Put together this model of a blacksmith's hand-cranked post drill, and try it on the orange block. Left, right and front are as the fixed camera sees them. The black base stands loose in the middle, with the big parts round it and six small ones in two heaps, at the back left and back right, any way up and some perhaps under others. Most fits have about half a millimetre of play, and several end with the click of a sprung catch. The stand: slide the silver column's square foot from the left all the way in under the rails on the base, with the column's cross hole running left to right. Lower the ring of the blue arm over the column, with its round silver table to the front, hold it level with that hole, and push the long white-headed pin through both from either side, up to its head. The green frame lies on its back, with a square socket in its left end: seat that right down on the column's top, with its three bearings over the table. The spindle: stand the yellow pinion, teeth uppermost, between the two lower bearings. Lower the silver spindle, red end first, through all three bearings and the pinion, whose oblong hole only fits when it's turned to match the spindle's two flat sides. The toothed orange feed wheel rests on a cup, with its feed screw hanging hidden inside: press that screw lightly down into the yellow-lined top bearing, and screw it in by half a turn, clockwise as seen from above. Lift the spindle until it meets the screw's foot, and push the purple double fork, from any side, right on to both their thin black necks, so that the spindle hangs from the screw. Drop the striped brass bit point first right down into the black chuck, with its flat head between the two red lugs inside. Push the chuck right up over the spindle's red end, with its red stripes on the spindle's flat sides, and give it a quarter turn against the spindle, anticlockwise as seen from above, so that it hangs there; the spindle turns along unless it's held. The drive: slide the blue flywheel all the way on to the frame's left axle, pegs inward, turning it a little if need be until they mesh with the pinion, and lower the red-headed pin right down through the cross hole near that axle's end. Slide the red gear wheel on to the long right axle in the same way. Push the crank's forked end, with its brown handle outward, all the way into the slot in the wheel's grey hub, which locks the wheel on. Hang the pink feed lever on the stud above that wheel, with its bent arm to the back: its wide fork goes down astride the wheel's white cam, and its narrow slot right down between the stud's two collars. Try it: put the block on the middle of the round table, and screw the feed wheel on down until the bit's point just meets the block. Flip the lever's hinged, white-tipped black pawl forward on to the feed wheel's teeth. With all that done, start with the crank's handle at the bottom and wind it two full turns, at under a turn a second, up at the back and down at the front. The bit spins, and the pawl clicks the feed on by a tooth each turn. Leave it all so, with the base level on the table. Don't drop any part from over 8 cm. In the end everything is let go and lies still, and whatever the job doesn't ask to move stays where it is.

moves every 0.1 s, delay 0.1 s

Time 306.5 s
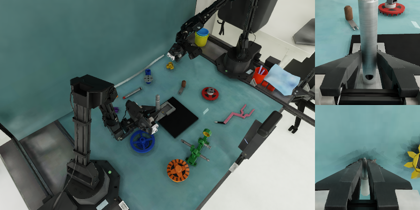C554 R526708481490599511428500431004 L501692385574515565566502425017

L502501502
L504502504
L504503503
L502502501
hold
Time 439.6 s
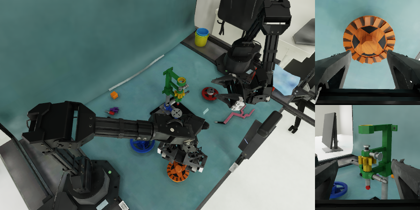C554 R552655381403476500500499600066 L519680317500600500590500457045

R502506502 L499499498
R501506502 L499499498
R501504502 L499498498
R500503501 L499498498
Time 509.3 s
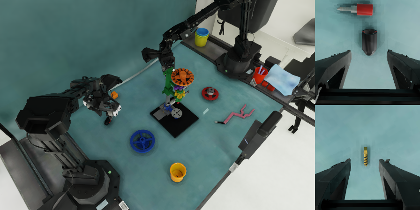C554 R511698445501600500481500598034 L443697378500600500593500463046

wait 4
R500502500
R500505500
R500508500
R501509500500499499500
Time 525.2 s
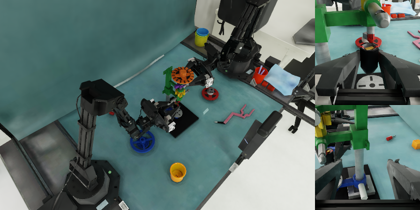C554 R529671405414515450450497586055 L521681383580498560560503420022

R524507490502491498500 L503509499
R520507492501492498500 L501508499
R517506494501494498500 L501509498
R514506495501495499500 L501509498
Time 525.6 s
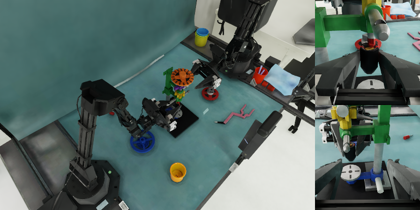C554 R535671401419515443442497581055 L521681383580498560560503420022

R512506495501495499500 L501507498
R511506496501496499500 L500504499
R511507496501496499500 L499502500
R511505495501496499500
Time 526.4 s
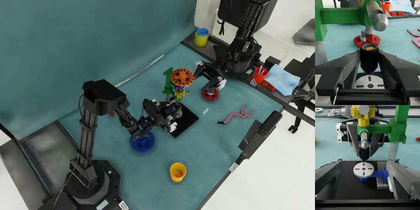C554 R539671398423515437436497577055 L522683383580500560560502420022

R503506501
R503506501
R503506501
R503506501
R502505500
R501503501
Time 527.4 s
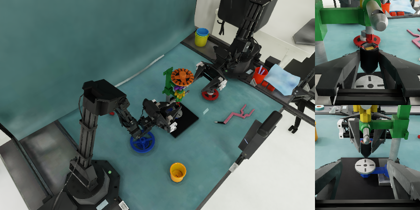C554 R540673398424516437436497577055 L522683383580500560560502420022

hold
L488500492
L475499483
L478497487
L476495489501498501490
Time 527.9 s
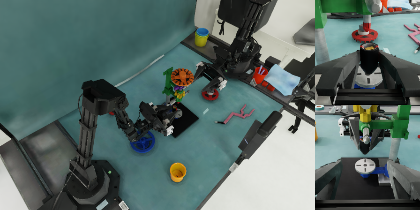C554 R540673398424516437436497577055 L516684379581501559559501419022

L472495486500498503490
L469498491496495507490
L468502500492491512490
L471505506489490514490
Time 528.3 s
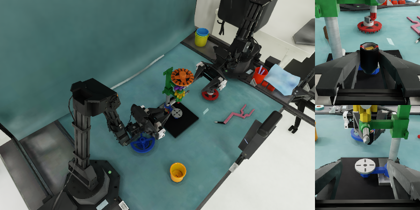C554 R540673398424516437436497577055 L509684376578509562562502421022

L472508508487490515490
L475505513488489514490
L478502517488488513490
L481501517487489512490
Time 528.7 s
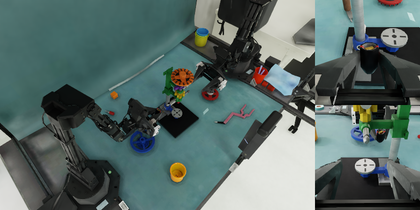C554 R540673398424516437436497577055 L500688378566532567570503429022

L481501518486489511490
L480502517485488510490
L481502516485488510490
L483501516485489509490
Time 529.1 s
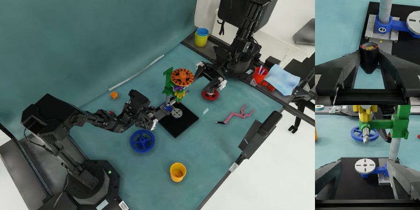C554 R540673398424516437436497577055 L492691383549557566580502440022

L484500516485488508490
L484502516484488508490
L485504514483489508490
L486503514483489507490
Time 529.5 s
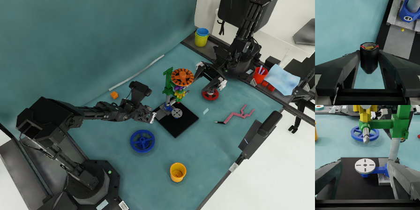C554 R540673398424516437436497577055 L486694387533575557587500451022

L485503514482489507490
L486502514483489507490
L487502514482489506490
L487502513482489506490
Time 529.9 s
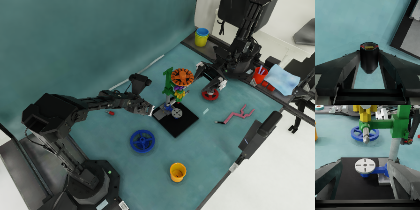C554 R540673398424516437436497577055 L481697390518589542593499463022

L487501514482489506490
L488501513482489506490
L488501513482489505490
L487500513482490504490
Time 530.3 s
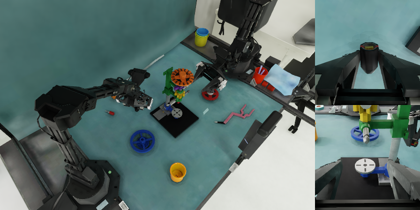C554 R540673398424516437436497577055 L476699393507597524597499474022

L488499513482490504490
L488499513482490504490
L490500511481491504490
L494499508481495503490
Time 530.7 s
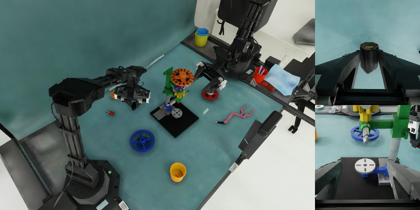C554 R540673398424516437436497577055 L471702396499600497599500487022

L497499506481498502490
L500499504481500501490
L500499503481500501490
L499498503480500501490
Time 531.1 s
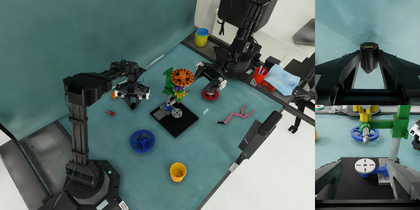C554 R540673398424516437436497577055 L471704396496596472599501489022

L499497503480500501490
L499495503480500501490
L500493503481500501490
L500492502480500501490
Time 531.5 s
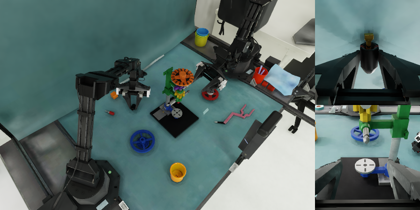C554 R540673399424516437436497577055 L471705395494585448599500489022

L499490503480499501490
L499489503481499502490
L499488502483499502490
L501488502486500501490
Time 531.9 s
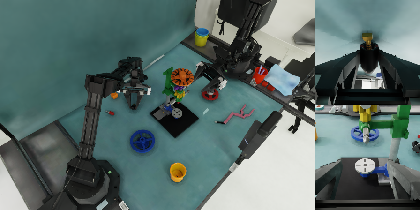C554 R540673399424516437436497577055 L471705395492569428599501489022

L503488501488501500490
L502489502494500500490
L501490502
L501491503
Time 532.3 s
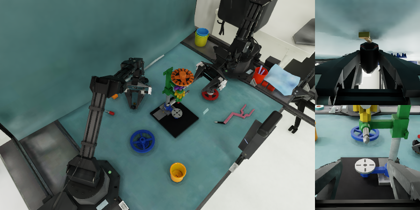C554 R540673399424516437436497577055 L471704394491561422599500489022

L501491503
L501491503
L500491502
L501493502
L500494502
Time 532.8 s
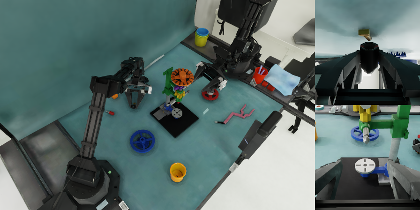C554 R540673399424516437436497577055 L471704395491561421599500489022

L500494502
L500496501
L500496502
L500496502
L500497501
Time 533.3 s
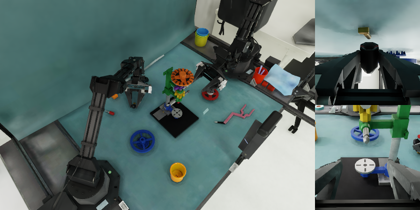C554 R540673399424516437436497577055 L471703395491562422599500489022

L500498500
hold
hold
hold
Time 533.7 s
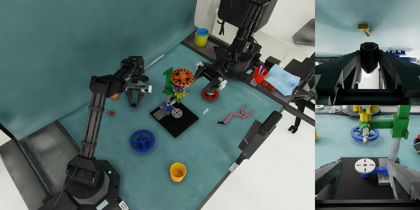C554 R540673399424516437436497577055 L472702395491562422599500489022

L498492503501499500490
R500500501 L498483507504498499490
L496487505506496499490
L496495502508494500490
L496502499508493500490
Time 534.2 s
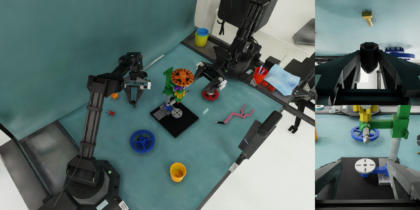C554 R540673398424516437436497577055 L470698397495567426600500493022

L497503499508493500490
L497502500509494499490
L497503499509494499490
L497503499508494500490
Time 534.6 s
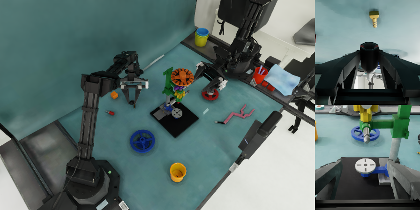C554 R540673398424516437436497576055 L469699397501575434600499501022

L497504499508493500490
L496504500508493500490
L496504499509494500490
L496504499509494499490
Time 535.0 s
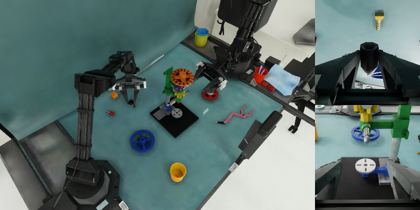C554 R540673398424516437436497576055 L468699397505581442600499508022

L497504499509494499490
L496505500508493500490
L496504500508493500490
L496505499508494500490
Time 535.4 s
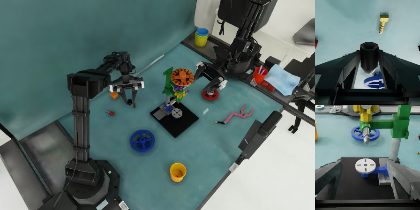C554 R540673399424516437436497577055 L467699398510587452599497516022

L496504499509494500490
L496505498509494500490
L496505499509494499490
L495506499508494499490
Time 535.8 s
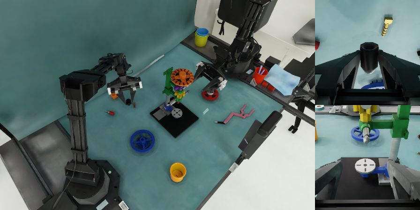C554 R540673399424516437436497577055 L465698398514593465597494523022

L495506499508494500490
R492495502498502498500 L495507499508494500490
R484492504495505496500 L495507499509494500490
R478490506493507493480 L495506499509494500490
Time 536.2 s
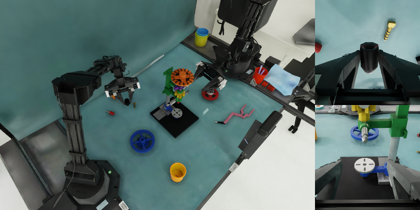C554 R539673400424517438437499578055 L464699398516596476595491528022

R476488506492508492480 L495506499509494500490
R475488507492508491488 L495506499509494500490
R474489508492508490500 L495508499508494500490
R473490509491508489500 L494508499508495500490
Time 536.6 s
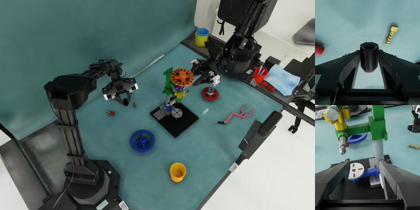C554 R532671403420522444446513583035 L462698398518598489593487534022

R474489508491508489500 L494508498508495500490
R474489508491508489500 L494507498509495500490
R474488506491508489500 L494508498509494500490
R473490506492508489500 L494508498508494501490
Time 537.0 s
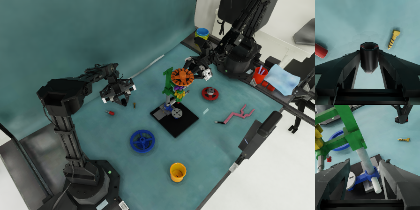C554 R523670408418530451461532586035 L460698398519598504590481538022

R474492505492507489500 L494509499508495501490
R482493502495505493500 L496509499505497501490
R484494501496504494500 L495509498504498501490
R484495501495504493500 L495508498505498500490
